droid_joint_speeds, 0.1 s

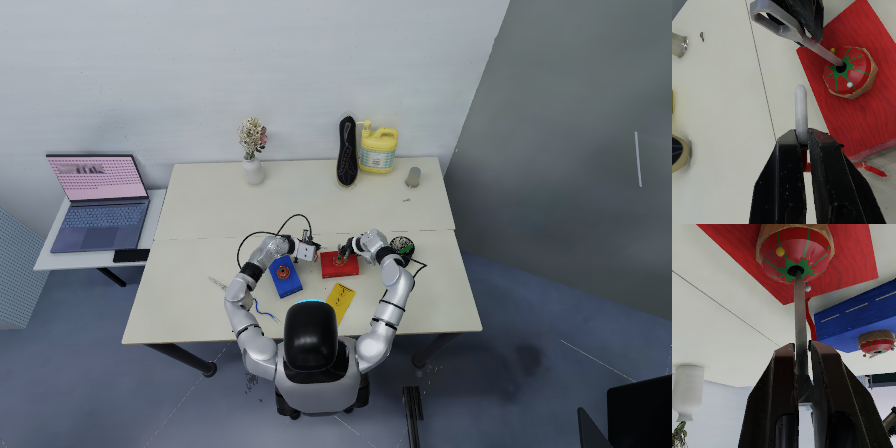R joints -107 -48 122 33 -90 -11 -47, 381 -82 124, 22 58 -78, -92 38 2, 5. L joints -80 41 -67 37 -22 -20 -48, 392 -1 148, 27 -77 -58, -74 22 -63, 5. Camera -195 -49 1213, 54 -1 -84, -5 -100 -1

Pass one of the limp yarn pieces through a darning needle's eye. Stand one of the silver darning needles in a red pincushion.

[0.07, 0.04, -0.01, 0.06, -0.01, 0.04, 0.00, 1.00, 0.00, 0.00, 0.00, 0.00, 0.00, 0.00, 0.00, 1.00]
